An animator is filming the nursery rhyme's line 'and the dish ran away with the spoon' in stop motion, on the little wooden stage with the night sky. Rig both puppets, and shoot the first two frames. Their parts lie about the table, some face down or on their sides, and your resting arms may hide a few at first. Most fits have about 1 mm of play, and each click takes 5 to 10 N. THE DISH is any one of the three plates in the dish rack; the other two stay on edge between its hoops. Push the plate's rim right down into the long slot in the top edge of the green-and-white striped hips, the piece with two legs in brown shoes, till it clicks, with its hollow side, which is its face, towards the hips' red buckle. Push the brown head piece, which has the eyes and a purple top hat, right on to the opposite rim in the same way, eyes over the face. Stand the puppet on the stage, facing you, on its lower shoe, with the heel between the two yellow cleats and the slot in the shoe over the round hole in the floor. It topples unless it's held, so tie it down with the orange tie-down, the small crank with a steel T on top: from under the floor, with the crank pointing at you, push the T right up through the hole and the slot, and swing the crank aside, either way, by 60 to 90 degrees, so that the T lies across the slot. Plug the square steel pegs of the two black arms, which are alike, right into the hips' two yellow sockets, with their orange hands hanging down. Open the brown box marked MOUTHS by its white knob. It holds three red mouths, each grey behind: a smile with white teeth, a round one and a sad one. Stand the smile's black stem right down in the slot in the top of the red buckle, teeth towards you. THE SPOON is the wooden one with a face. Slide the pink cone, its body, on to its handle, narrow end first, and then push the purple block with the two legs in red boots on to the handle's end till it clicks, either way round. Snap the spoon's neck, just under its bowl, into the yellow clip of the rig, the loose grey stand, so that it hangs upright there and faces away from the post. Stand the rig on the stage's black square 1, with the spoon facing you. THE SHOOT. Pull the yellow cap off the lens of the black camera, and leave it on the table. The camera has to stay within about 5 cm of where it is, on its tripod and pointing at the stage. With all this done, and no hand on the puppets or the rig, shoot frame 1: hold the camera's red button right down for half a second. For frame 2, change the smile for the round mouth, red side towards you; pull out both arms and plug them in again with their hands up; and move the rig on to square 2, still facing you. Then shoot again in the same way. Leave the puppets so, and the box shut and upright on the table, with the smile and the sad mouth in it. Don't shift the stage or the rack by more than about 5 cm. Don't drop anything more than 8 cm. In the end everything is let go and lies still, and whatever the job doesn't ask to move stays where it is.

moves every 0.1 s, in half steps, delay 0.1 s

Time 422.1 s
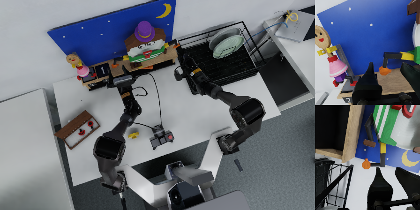C573 R520711384451507587475403493036 L446711358459495591586530540064

R480490510508498503500 L504510501
R482490509508498503500 L503506499
R482490509506498502500
R482490509506498502500
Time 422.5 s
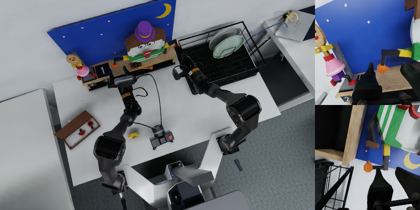C573 R519713386451506587474404491036 L446713359460497592587531538064

R485486505506498502500
R487484500505498504500
R490480499505498504500
R490480499505498504500
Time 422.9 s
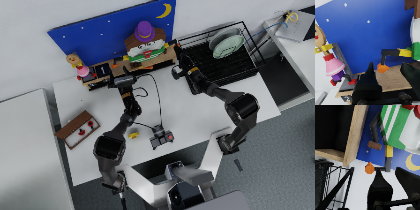C573 R518714387450506587473404491036 L446713359460497592587531538064

R490480499505498504500
R490480499504498506500
R492484497
R496490499
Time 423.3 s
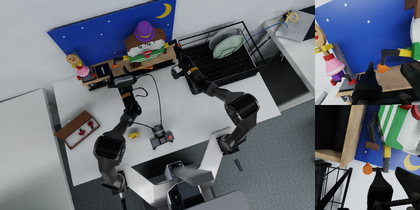C573 R517712387450504586474404489036 L446713359460497592587531538064

R498494499
hold
hold
hold
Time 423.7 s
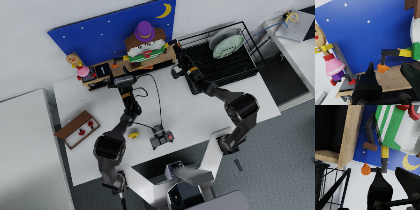C573 R517712387450503586475404489036 L446713359460497592587531538064

hold
L500498500500500500471
L500498500500500500471
L500498500500500500484
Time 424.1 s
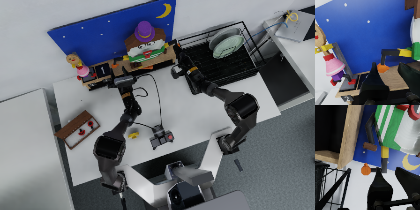C573 R517712387450503586475404489036 L446713359460497592587531538037

hold
hold
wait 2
R492496512500498500500 L495500515503500499500
R484494522500496500500 L489502526
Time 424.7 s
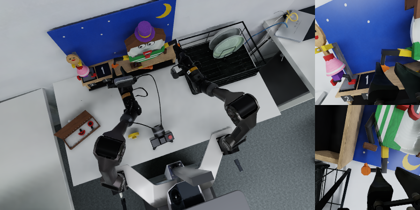C573 R517711387450503586475404489036 L446713359460497592587531538036

R481496525 L489502530505502498500
R481508525 L488502530
R486516523495498496500 L488500528
R488518521 L491498526
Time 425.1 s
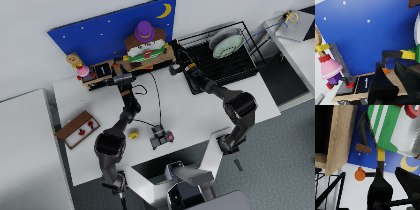C573 R513709391448500586478403487036 L445714362461495592587530539036

R492516518 L492498523
R493514519 L492500523
R493514519 L490500522
R493514519 L491500520
